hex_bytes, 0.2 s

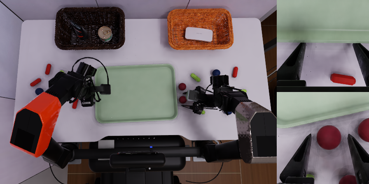R 216 852 94, -69 72 12, 18 0 98, 54. L -203 853 116, 14 99 1, 5 0 -100, 71. Camera 874, 0 99 15, 100 0 0

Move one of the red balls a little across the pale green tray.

800800800800800800D7F8068017B283581A7EE6D6
